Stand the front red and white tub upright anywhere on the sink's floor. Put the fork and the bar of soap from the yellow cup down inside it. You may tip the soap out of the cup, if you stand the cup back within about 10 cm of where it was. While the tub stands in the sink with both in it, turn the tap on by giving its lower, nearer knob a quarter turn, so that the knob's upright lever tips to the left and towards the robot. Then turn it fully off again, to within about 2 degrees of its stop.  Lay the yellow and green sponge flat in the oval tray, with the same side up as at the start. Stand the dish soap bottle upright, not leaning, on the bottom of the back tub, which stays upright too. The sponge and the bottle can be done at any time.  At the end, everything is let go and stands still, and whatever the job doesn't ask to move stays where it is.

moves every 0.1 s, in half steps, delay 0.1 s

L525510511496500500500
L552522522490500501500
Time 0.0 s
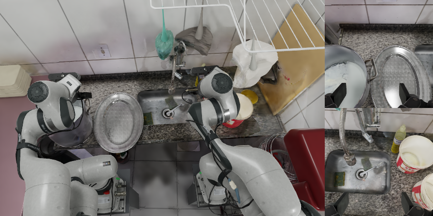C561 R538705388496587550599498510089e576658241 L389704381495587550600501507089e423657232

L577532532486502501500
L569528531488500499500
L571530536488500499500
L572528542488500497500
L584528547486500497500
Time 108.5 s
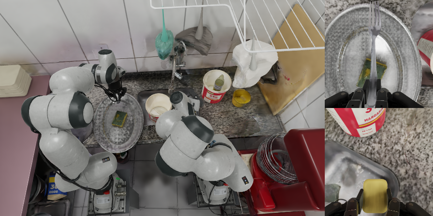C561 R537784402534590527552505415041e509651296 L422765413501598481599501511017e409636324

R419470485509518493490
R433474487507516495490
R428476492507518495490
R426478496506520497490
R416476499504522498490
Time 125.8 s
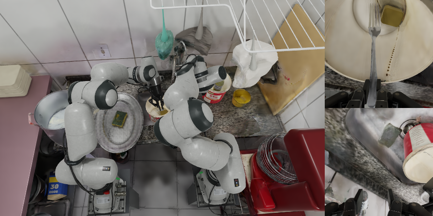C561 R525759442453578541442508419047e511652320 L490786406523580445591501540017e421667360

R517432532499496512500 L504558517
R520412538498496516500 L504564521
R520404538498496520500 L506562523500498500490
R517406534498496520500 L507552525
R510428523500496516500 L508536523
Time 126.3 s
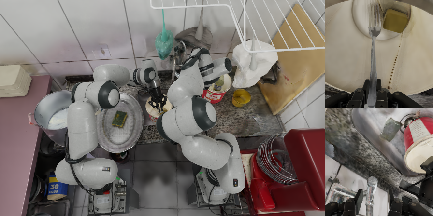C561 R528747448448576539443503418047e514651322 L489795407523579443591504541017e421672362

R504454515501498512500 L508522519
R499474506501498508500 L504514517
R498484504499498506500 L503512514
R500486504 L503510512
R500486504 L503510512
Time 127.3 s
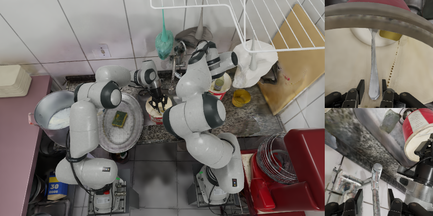C561 R529741450443573538444499417047e519647324 L490799410524580444591503542035e422675364

hold
R500504498 L500496498
R500504498 L498496498
R500504498 L498496498
R500504500 L498498498
R500504500 L498496498
R500504500 L498496498
R500504500 L498496498
R500504500 L498496498
R500504500 L498496498
L489474507
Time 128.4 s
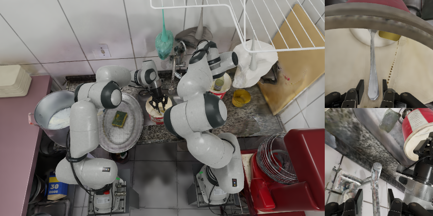C561 R529741449443573538444499417047e520646324 L490798410523580444591503542036e422675364

L480452516
L471428527
L466414533
L465412530
L474434521
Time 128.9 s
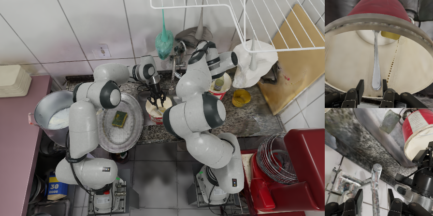C561 R529742449444574538444500417047e519647324 L487789415522580444591503541036e422673363

L478446514
L483456510
L485460508
L485462508
L487466507
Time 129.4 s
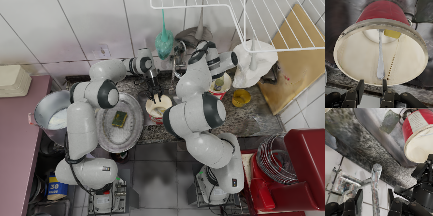C561 R529742449444574538444500417047e519647324 L483781418522580444591504541036e420670362

L487470505
L489472505
L490474503
L490474503
L492476503
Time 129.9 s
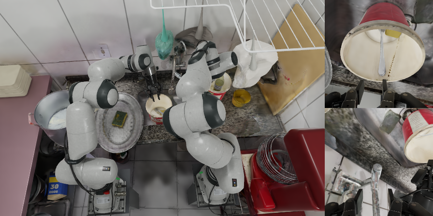C561 R529741449444574538444500417047e519647324 L482777420522580444591504541036e420669361

L494480501
L494486499
L496490498
L496490496
L496490496
L496490496
L496492496
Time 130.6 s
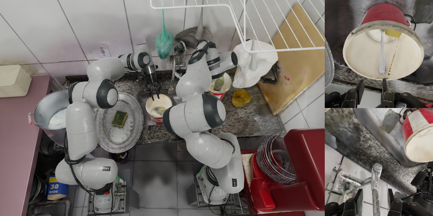C561 R529741450444573538444500417047e519647324 L481775420522580444591504541036e420669361

L498494496
L499496494
L501500494
L501502492
L501502494
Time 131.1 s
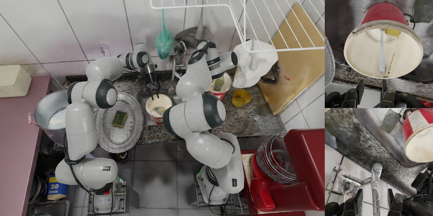C561 R529741450444573538444500417047e519647324 L481774420523579444591503542036e419668361

L500502496
hold
hold
L502500502
L504502504
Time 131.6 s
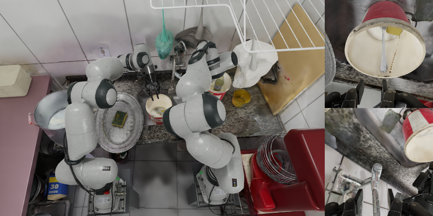C561 R529741449444573538444500417047e519647324 L481774419523579444591503541036e419668361

L504502504
L504502504
L502502504
L502502504
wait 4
R494508503
R487518507502502502500
R481528512
R478536514
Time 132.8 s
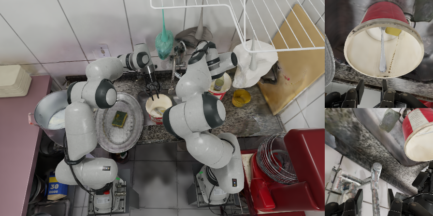C561 R527742450442572538444499417047e519647324 L481774420523580444591503542036e419668360

R482540518
R485540525
R487540529503502494500
R486538533503502494500
R488538533503502492500
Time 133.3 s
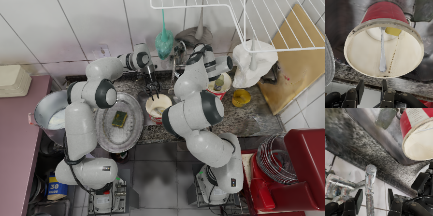C561 R522748451440571538444497417047e518649326 L481774420523580444591503542036e419668360

R488538533503502492500
R495530530503502490500
R501524526503502490500
R508516523503502490474
R510512521503502490474
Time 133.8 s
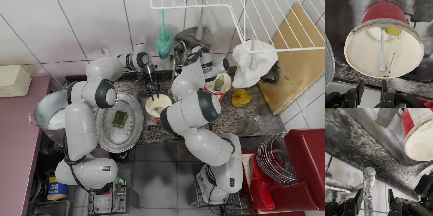C561 R519751452440570538444497417044e517650328 L481774420523580444591503542036e419668360

R510512521501502492477
R508510519501502492486
R504510515501500494500
R501510510
R501506506
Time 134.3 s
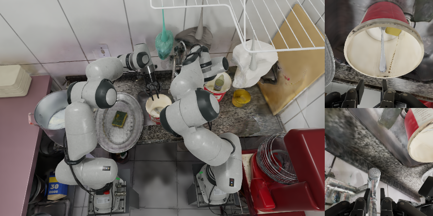C561 R520752454442572539443499418021e516652329 L481774420523580444591503542036e419668360

R502502504
hold
hold
R500496500
R500496498
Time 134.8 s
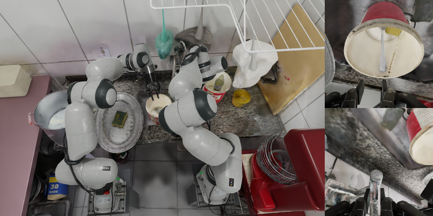C561 R521753455443572539443500418021e515653329 L481774420523580444591503542036e419668360

R495496493508498499500
R489498487517496496500
R484500480525494491500
R481504470529490489500
R484506464530488487500
R488506463532488485500
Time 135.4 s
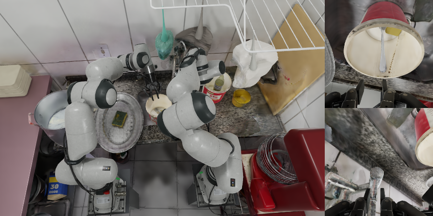C561 R518753455445569547446514417021e513653326 L481774420523579444591503542036e419668361

R494506465532488485500
R494510465530486485500
R495512467530486485500
R497514470530484483500
R497516470528484481500
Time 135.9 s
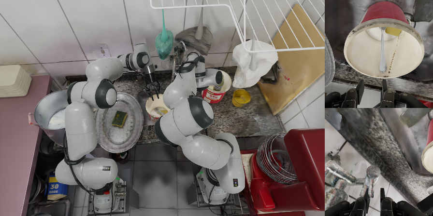C561 R516753453447562557453535419021e510653321 L481774420523579444591503542036e419668361

R497518472528484479500
R499518472528484479500
R499520472528484479500
R499522472526484479500
R497522472526482479500
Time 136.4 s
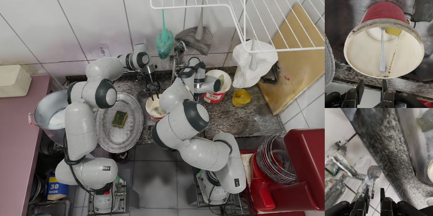C561 R515754452448556565464555424021e507655318 L481774420523580444591503542036e419668361

R497524472524482478500
R497526474525480476500
R497528474525480476500
R497530474525480476500
R497530474523480476500
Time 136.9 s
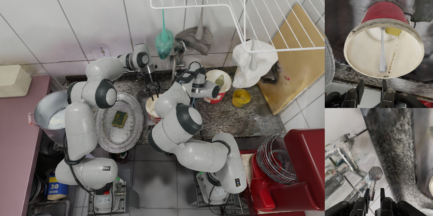C561 R515756451449551569478570432021e502660316 L481774420523580444591503542036e419668361

R497528474523480474500
R497528474523480474500
R497528476523480474500
R499528476523480472500
R498528478521480472500
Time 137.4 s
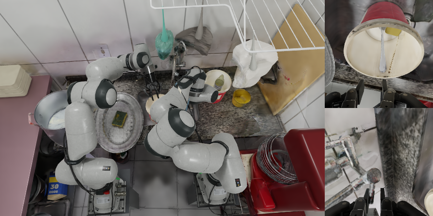C561 R514758451448547572495582443021e498666315 L481774420523580444591503542036e419668361

R500526478521480472500
R502526478521480470500
R504524480521482470500e477534486
R504526480521482470500e481530488
R504524480519482470500
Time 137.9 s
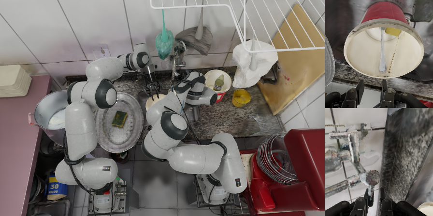C561 R514761451449545573513588455021e494672314 L481774420523580444591503542036e419668361

R506524481519482470500
R508524483519482468500
R508524483519482468500e483528488
R508522483513488475500e487520489
R508518483508492483500
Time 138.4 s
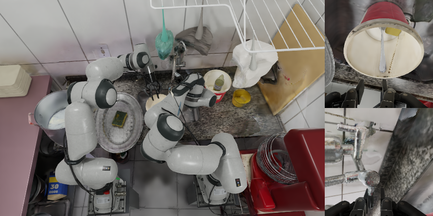C561 R514763451450544574531589468021e492675314 L481774420523580444591503542036e419668361

R508514483503494490500
R508512483501496492500
R506512483501496494500
R506512483499498494500
R501500486
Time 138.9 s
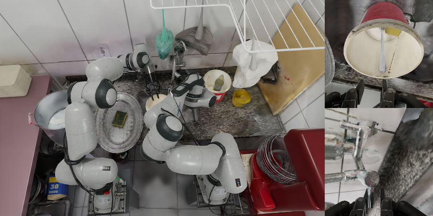C561 R514763451450544574534589470021e491676314 L481774420523580444591503542036e419668361

R497486492
R497486492
R497488494e505486488
R496488496e507484493
R496488498
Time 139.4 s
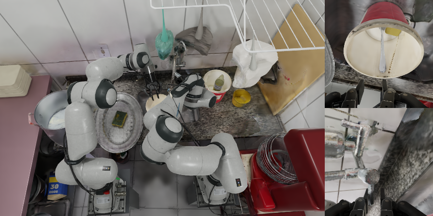C561 R514763450450545574536589470021e491676312 L481774420523580444591503542036e419668361

R496488500
R496488500
R496490500
R494490501
R494492501
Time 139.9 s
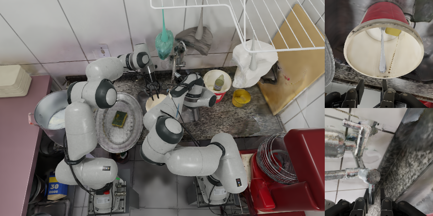C561 R515763449451547574538587470021e491675312 L481774420523580444591503542036e419668361

R496494502
R498496502
hold
hold
hold
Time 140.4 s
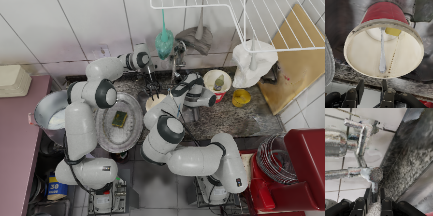C561 R514762449450546574536588469021e492674312 L481774420523580444591503542036e419668361

hold
hold
hold
hold
hold
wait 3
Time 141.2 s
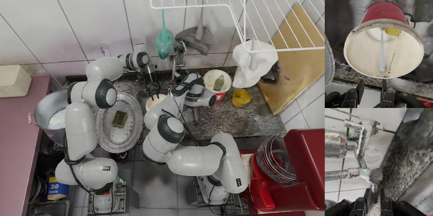C561 R514762449451546574536588469021e493673312 L481774420523580444591503542036e419668361

hold
R496496502497502506500
R494488503493504513500
R493480505488508521500
R493472509483512526500
R495468510481514530500e542436519
R497468512479516532500e548430519
R499468512479516532500
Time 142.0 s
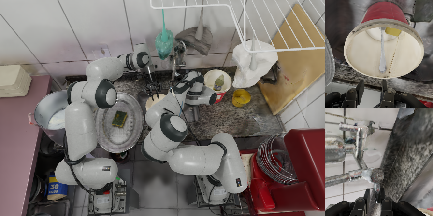C561 R514760450450548572523588458021e495669313 L481774420523580444591503542036e419668361

R499464514478518534500
R501466514479518532500
R501468514479518532500
R501470514479518530500
R503472514479520530500
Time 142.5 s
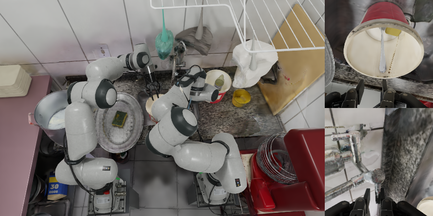C561 R515757451448549570505583445021e501661316 L481774420523580444591503542036e419668361

R503474514477520530500
R503474514477520528500
R504476515475518528500
R504476515475518528500
R506476515473520527500
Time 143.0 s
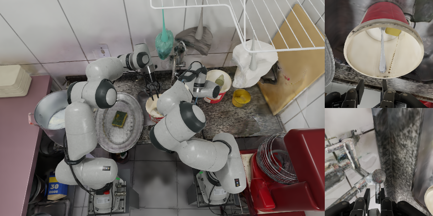C561 R516756452448553567487573433021e507656318 L481774420523580444591503542036e419668361

R506478515473520525500
R506478515473520525500
R506480515473520523500
R506482515473518523500
R506484515471518523500
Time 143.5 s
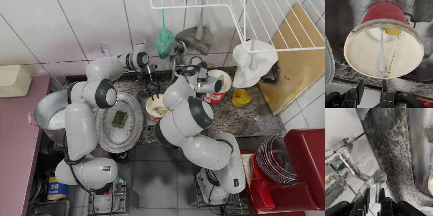C561 R518754453448558563472558424021e512652321 L481774420523580444591503542036e419668361

R508486515471518523500
R508486517470520521500
R508488517470520521500
R508490517470518519500
R508492517470518519500
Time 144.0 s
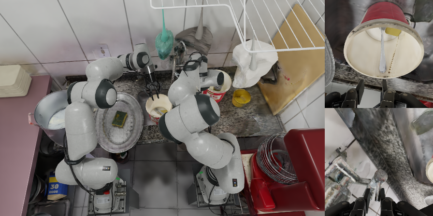C561 R519753454447564556459540418021e516649324 L481774420523580444591503542036e419668361

R508494517470518519500
R508494515468518519500
R508496515468516519500
R507496513466514519500
R507498513466514519500
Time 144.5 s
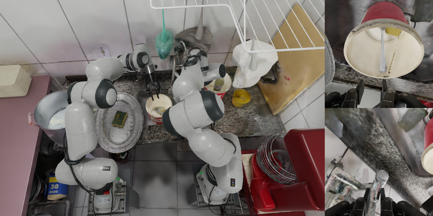C561 R521753456446569548449519416021e519648327 L481774420523580444591503542036e419668361

R507498513468514517500
R509498513470512517500
R507498513479510512500
R507498513487508509500
R507498513493506505500
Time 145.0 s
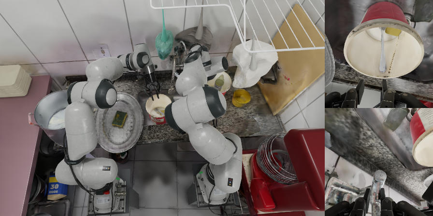C561 R522753456443572539445502417021e521649331 L481774420523580444591503542036e419668361

R507498513496504502500
R505498513
R505498513
R501496508498504502515
R498496504500504502515
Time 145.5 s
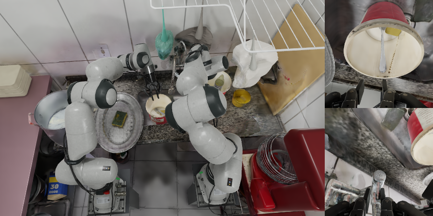C561 R522753456443572539444500417023e522649332 L481774420523580444591503542036e419668361

R494498497500502500512
R486502484
R480506480
R480506480
R482506482
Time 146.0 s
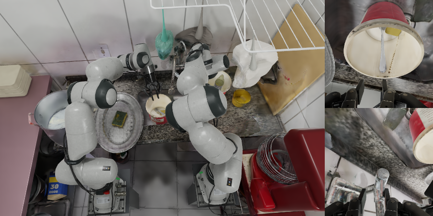C561 R522752457443572539444501417036e522649332 L481774420523580444591503542036e419668361

R486506482
R488506483
R490506483
R491506487
R497504494
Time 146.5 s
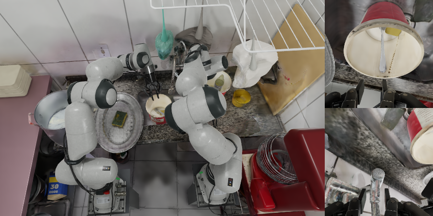C561 R521753455443573539444500417036e521648331 L481774420523580444591503542036e419668361

hold
hold
R500496504
R500498504
R498498502
